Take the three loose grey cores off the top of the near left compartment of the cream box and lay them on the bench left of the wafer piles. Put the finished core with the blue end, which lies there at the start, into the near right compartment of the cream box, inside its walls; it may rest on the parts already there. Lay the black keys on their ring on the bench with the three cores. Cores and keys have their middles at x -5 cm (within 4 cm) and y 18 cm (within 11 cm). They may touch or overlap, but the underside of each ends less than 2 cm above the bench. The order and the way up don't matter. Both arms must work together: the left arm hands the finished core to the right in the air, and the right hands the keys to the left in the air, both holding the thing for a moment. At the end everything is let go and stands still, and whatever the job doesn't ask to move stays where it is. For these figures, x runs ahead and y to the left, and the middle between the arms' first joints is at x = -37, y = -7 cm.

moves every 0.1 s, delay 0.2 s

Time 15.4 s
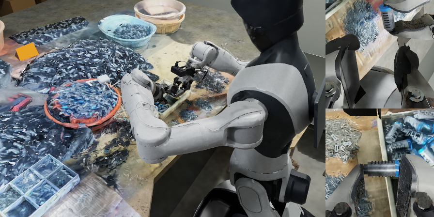C541 R514705510445567450432499573028e614699556 L508700501552564557564427524027e494655389

R507500531514498488490 L501502496515506506531
R507499529513497489490e491453522 L501502497515506506531
R507500531514497488490e495443524 L501502497516505506520
R508502535515498488490 L501502497516505506500e506514488
R507505532515498488490 L501502496515506506500e506514490
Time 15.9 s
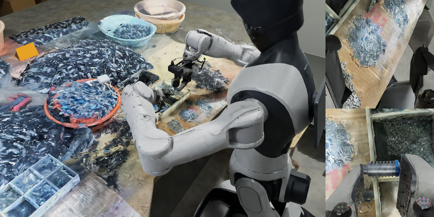C541 R519706527468589468427498568028e608676567 L508700501552550570575434492057e496660381

R508508531514499488490 L501501497516506505500
R507514527514498488490 L500502497516505506500
R505519523514498488490 L499503497515505506500
R504523514514497488490 L499503497515505506500
R502525509514497487490e472474487 L499503498516505506500
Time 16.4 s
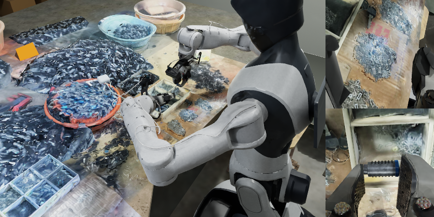C541 R523713538487598488424498565027e603658569 L509700500555536576579448467057e499665377

R501526504508498492490e481484490 L500502498516505505500
R499524504503500498490 L500502498516505505500
R501520504 L500502498516506506500
R501517501 L500502499516506505500
R500513501e497489498 L500501499516505505500
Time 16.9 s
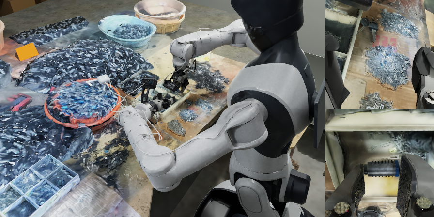C541 R523725540498600500422499563027e596651566 L508700499559519578580472446057e500669378

R500510501e496483497 L500504495516507508500
R500503504 L500503494517507508500e492490516
R500501503 L501503496517507507500e497504516
R499501501501500500514 L500503499509504504500
R499500501501500500510e498492498 L499503501
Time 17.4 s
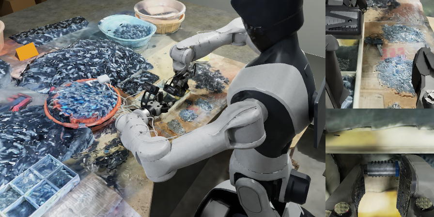C541 R523729540498600499422499563027e595648565 L509699498566503575575499434057e497666383

R499500501500500500507e499492499
R500499502
R500499502
hold
R499493501
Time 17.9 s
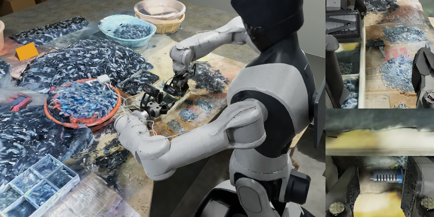C541 R523729540498600500422499563036e594647565 L509700499567502574574501433057e497667385

R500488501
R499484501
R499485501e501479497 Le497489503
R499487502e500476495 Le496487504
R499489504
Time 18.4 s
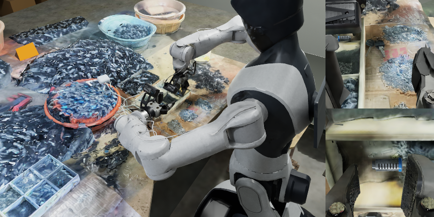C541 R523724540499600499422500563036e595643564 L509700499567501575575501433057e496666385

R499491502
R500492501
R500492501e500484496 Le497489504
R499491501e500482495 Le496487505
R499493503
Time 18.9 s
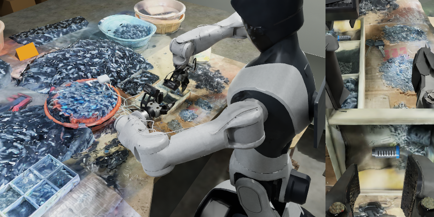C541 R523720540499600499422500563036e594637563 L509700499567501575575501433057e495663386

R499497502
hold
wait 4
R500500500500521500500
R500500500500541500500
R501500501501545500500
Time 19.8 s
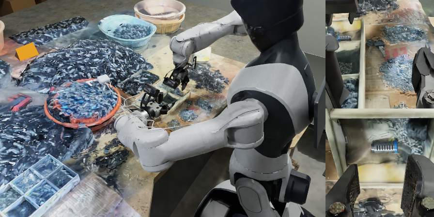C541 R523719540498600500432499573036e594634562 L509700499567502574574501433057e495661387

R501500500501545500500
R501500499500546500500
R500500499499546500500
R500500500499545500500
R501500500500546500500
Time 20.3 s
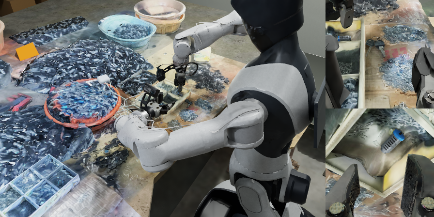C541 R522719540499600502513498599036e595634562 L509700499567502574574501433057e495661387

R509500491500533500506
R518501482499519500506
R521501479499516500500
R522499484501516499500
R515498494502511499500e500458480
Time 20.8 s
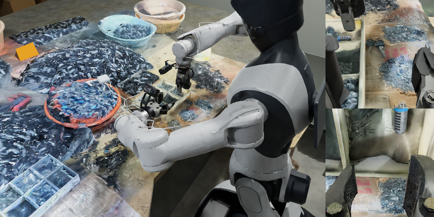C541 R527719534500600500566500575042e597631562 L509700499567502574574501433057e495661387

R514500495502510499500e502472486
R514503494502511500500
R514504491501510500500
R509502494500505499500e499486490
R505505498e495487488
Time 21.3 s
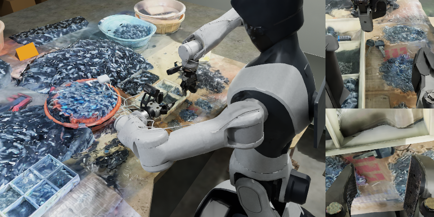C541 R533720530500600501578499562042e597619557 L509700499567502574574501433057e495661387

R502507500
R503508500
R503508498e494492489
R503509498e492488485
R503507501
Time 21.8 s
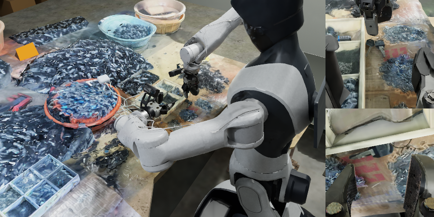C541 R534723529500600501579499561042e596615553 L509700499567502574574501433057e495661387

R503506500
R502504499e496494492
R502503499e496494491
R502500501
hold
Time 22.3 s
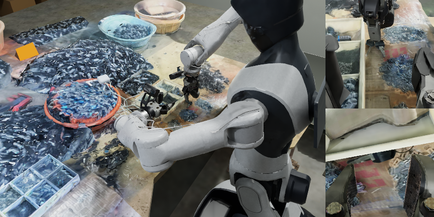C541 R534725529500600502579499562042e593613549 L509700499567502574574501433057e495661387

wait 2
R500503499
R500506499
R500506500e493494488
R500506500e492492484
R500505503
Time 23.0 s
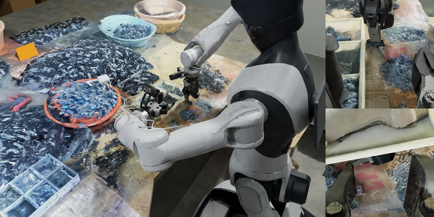C541 R534727528500600501579499562042e592612547 L509700499567502574574501433057e495661387

R500504502
R500505500
R499507499e493498491
R500505499e493496488
R500504502
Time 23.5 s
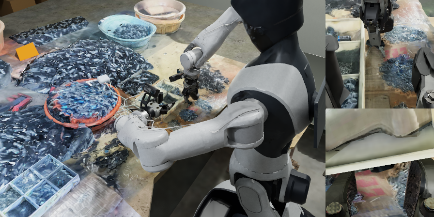C541 R534730528500600501579499561042e590611544 L509700499567502574574501433057e495661387

R499506501
R500505500
R501503500
R500502500
R500503500e497498494
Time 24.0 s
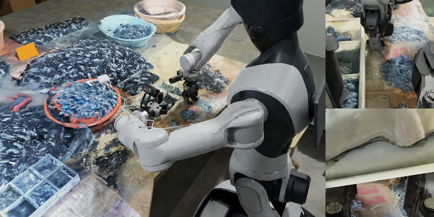C541 R534731528501600502579498562042e587611541 L509700499567502574574501433057e495661387

R500502500e496498493
R500501501
R500502501
R500500500
hold
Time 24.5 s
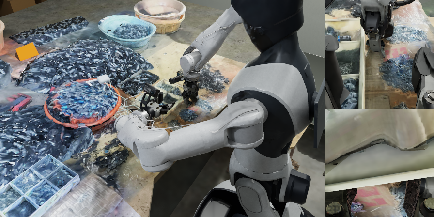C541 R534732528500600502579499562042e587610540 L509700499567502574574501433057e495661387

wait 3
R501499501
R501500501500500500460
R500500501500500500460
R500500500500500500471
R500500500500500500474
R500500501500500500474
R500500501500500500474
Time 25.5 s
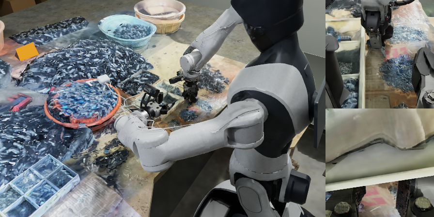C541 R534732528501600502579498562026e588609539 L509700499567502574574501433057e495661387

R500494500
R501488499
R500473498
R500461496
R497473498
R497491500
hold
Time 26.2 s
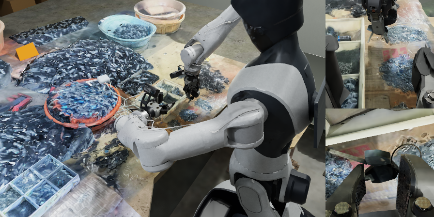C541 R535720527501600502579498561026e593604539 L509700499567502574574501433057e495661387

hold
R498493498495499506490
R496486497490499512490
R496483497488499514490
R495483496487499513490
R495484494487499513490
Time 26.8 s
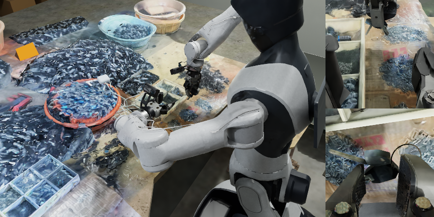C541 R533716526487599490576516562026e601603544 L509700499567502574574501433057e495661387

R493485493488499514490
R493487491488499513490
R492488491487499513490e524517525
R492490490487499513490e522521526
R491491488487499513490
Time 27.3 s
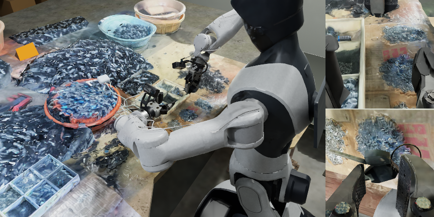C541 R529707521463586465566551556026e614608556 L509700499567502574574501433057e495661387

R490491487487498513490
R490492488487498513490
R490494488487499513490
R490495487487499513490
R491496487488499513490
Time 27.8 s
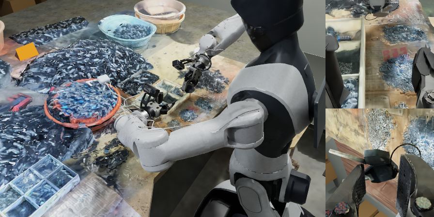C541 R524703516447567448550574544026e620617564 L509700499567502574574501433057e495661387

R490497487488499513490e501531515
R490498487487498512490e498533514
R489498488486499512490
R490499489488499512490
R492500491491499510490
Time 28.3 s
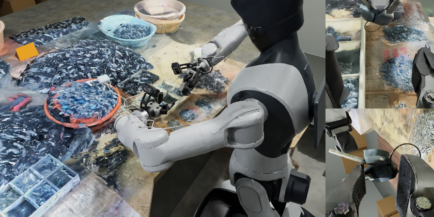C541 R519699508435535432526594524026e620631571 L509700499567502574574501433057e495661387

R493501493493499507490
R496501496496500504490
R497500496496500503490
R496498495495499505490
R495499494495499506490
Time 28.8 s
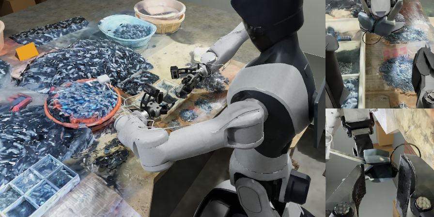C541 R517699506433522429516598515026e616639572 L509700499567502574574501433057e495661387

R495500494495499505490
R495500495495500505490
R497501498497500503490e499511501
Re502506501
hold
